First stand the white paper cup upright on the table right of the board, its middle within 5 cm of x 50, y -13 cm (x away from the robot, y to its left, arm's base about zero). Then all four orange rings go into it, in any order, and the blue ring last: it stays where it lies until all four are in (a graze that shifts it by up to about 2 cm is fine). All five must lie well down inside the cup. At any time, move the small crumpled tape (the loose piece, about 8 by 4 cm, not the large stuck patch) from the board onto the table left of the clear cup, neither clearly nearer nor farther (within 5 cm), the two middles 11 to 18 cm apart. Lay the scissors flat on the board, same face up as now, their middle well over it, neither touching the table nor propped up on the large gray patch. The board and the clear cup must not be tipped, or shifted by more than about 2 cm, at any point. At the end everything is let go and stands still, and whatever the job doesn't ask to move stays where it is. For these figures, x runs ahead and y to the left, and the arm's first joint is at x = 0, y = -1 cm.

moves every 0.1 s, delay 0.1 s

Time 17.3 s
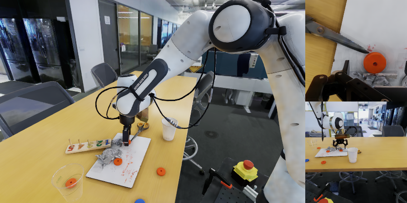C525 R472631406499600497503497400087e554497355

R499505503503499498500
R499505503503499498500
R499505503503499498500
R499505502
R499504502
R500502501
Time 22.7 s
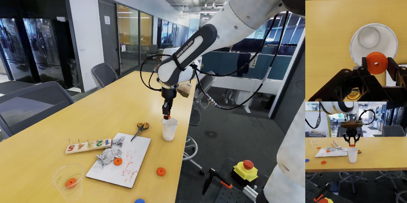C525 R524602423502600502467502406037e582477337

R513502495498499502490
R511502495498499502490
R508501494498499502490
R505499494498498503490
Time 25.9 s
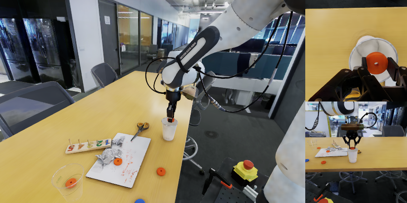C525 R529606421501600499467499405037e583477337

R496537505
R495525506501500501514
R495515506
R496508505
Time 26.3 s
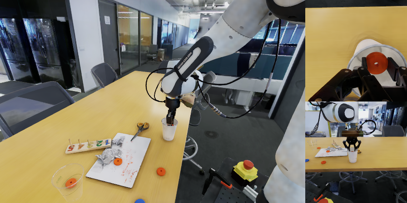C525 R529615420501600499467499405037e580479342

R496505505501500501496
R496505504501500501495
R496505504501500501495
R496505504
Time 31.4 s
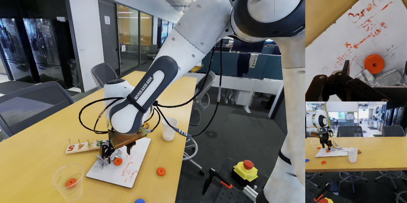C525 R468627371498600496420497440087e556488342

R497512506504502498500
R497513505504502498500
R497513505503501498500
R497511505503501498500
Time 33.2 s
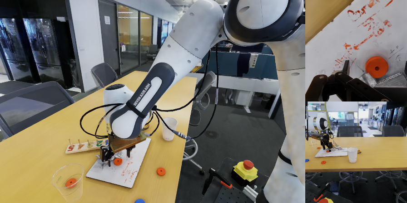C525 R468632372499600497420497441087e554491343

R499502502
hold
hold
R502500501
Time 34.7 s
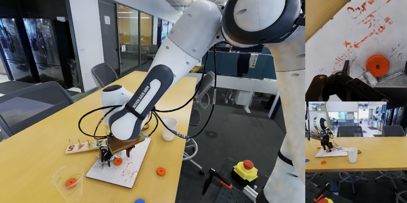C525 R467632372500600500419500441087e552491343

R498500499500500500492
R498500499500500500460
R499500499500500501460
R499500500500500501460
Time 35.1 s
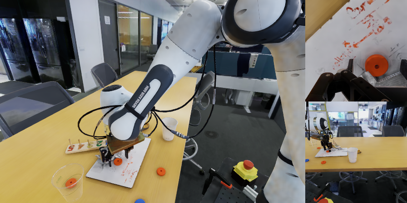C525 R467632372500600500419500441072e552491343

R500500500500500500460
R500500500500500500460
R499500500500500500460
R499500500500500501460
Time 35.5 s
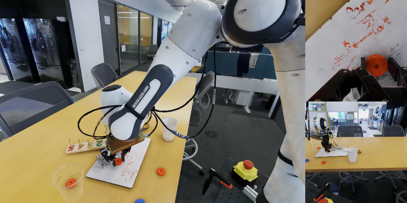C525 R467632372500600500419500441039e552491343

R500501500500500500463
R500501500500500500463
R500501500500500500463
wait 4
R503501496
R507501492
R510500488
R514499484
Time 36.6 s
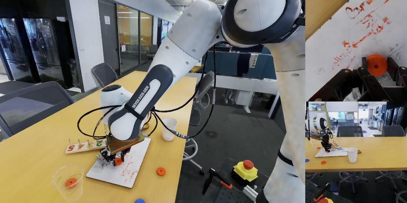C525 R467632372501600500419500441037e552491343

R515490487
R516481491
R525469506500498501490
R535459518499496501490
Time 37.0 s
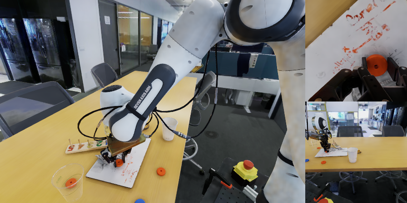C525 R469631370501600500419501441037e554490341

R543458526499494501490
R546462528498492501490
R546468526498492502490
R535478513498493502490
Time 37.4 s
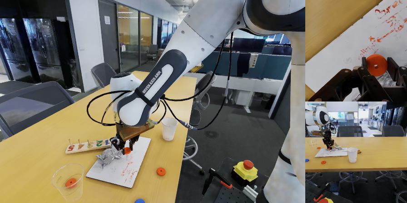C525 R477621380501600502422502438037e562484339

R533482512498493502490
R534482513498492501490
R537481518497491501490
R531483514498493501490
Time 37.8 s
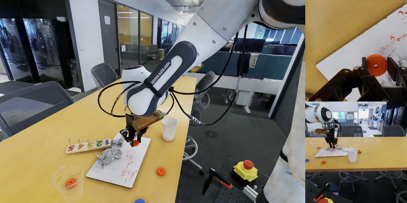C525 R486616386501600501425502433037e568481338

R532483517498493502490
R534483518498493502490
R538483521498492502490
R531486515498493502490
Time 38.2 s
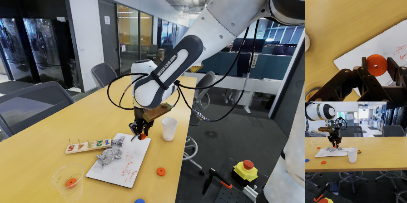C525 R494612394502600501429502429037e573479336

R532486516498493502490
R533486517498492502490
R536484521498492502490
R529487516498493502490
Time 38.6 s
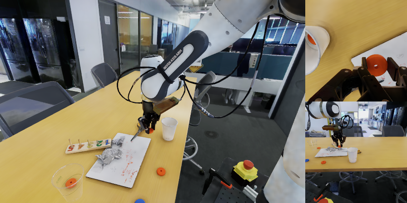C525 R502609401502600501433502425037e576478336

R530487517499493502490
R531488517499493502490
R535487521498492503490
R529489515498494503490
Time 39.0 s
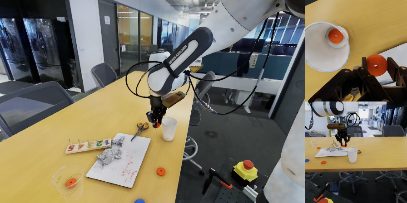C525 R511606409503600501438502422037e579477335

R528490515498494503490
R524492513499494503490
R522493512499494503490
R520493511499494503490
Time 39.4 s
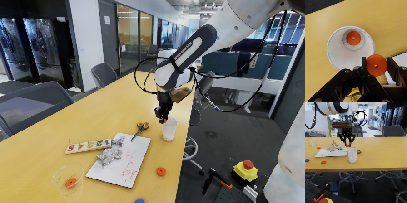C525 R519604416502600501441502419037e581476335

R517494509498495503490
R512494505498496503490
R509495503498497503490
R507496503499497503490
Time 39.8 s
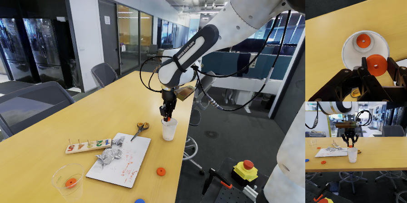C525 R524603419502600501443502418037e583476336

R507497504499497503490
R507498504499497503490
R507499505499497503490
R507499505499497503490
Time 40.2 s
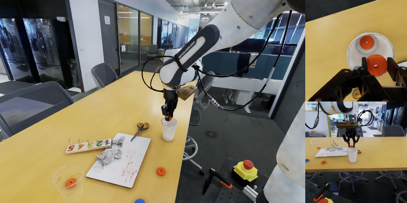C525 R526603421502600501444502417037e583476336

R505499504499497503490
R502499502499498503490
R500499501499498503490
R499499500499498503490
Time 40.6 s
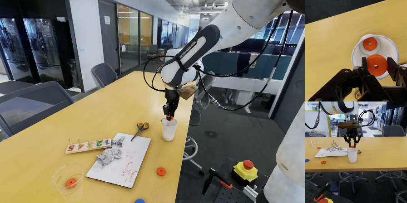C525 R528603422503600501445502417037e583476336

R499499500499498503490
R499508500499498503490
R499517500499498503490
R499530500499498502490
R498540500
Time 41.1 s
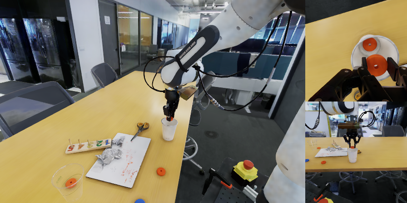C525 R528605421502600500445501416037e583477337

R498539500
R498534501
R499521501501499503514
R499511502501499503500
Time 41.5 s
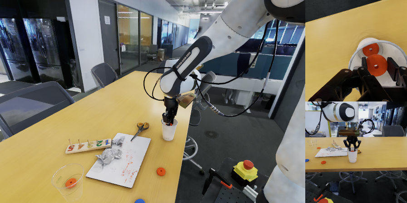C525 R527615421502600498445500416037e579479343

R500504501501499503500
R500501501501499503496
R500500501501499503500
R500500501501499503500
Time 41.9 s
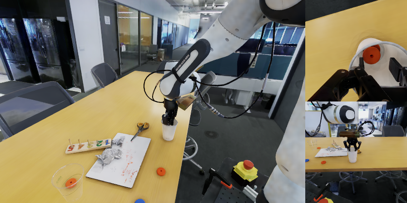C525 R527617421502600499445500416043e579480344

R500500500501499503500
R499500500501499503500
R499500500501499502500
hold
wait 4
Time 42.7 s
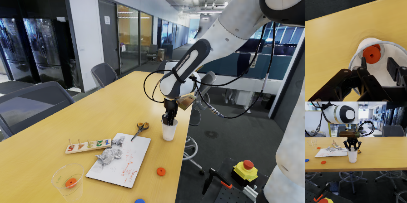C525 R527617422502600499445500416039e579480344

R500490499
R501480498
R498460496
R495443492
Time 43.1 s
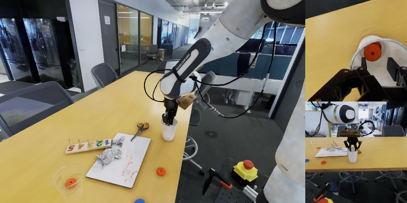C525 R527615423501600500446500416039e579479343

R483448483498501499500
R472459476497502498500
R464475471496503497500
R470488476496504497500
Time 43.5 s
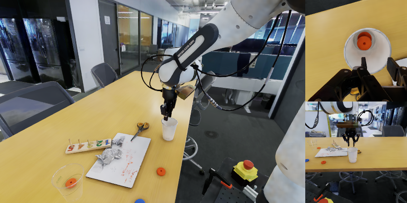C525 R522602419500600500447500415039e583476336

R468495477496505496500
R467498477495506495500
R461499476495506495500
R467500481496505495500
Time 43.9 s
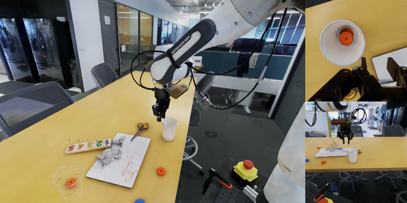C525 R514600412502600498445499416039e581476334

R465502481496506495540
R464503481496506494540
R460503478495507494540
R467502483496505494537
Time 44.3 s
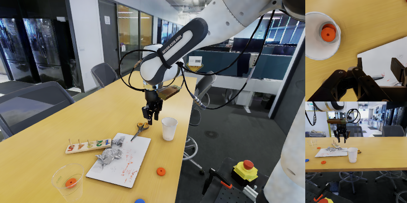C525 R503600405505600494442498418054e577478336

R466503483496506494529
R465504482496506494520
R461504479496507493512
R467504483497506494500
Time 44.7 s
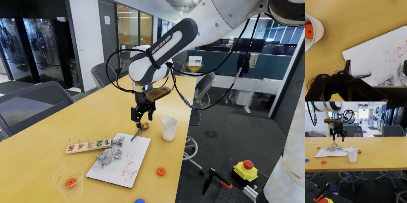C525 R493601398508599490440497420085e572480339

R465504481496506493500
R464505480496506493500
R460505478496506492500
R467505483497505493500
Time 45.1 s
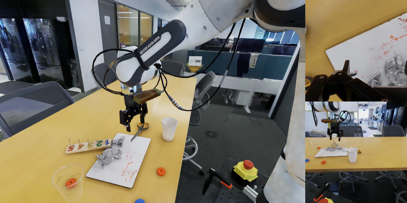C525 R484602392511598486437496422087e567483341

R466506482497506493500
R465507481497506493500
R461507479496507492500
R467506483497506493500
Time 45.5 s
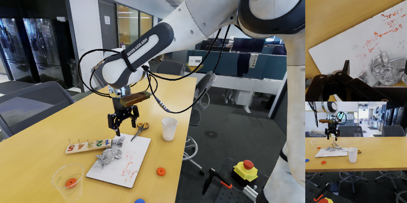C525 R474603385514597482434496425087e560487344

R465507481497506493500
R463508480496506493500
R460508477496507493500
R466507481497506494500
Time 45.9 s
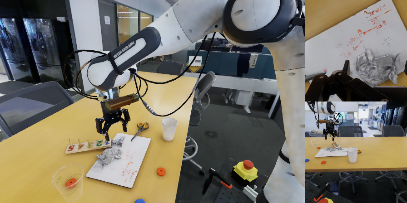C525 R465605379517596479432496427087e553492346

R465508480497506493500
R464508478496506493500
R459509475496507492500
R466508480497506493500
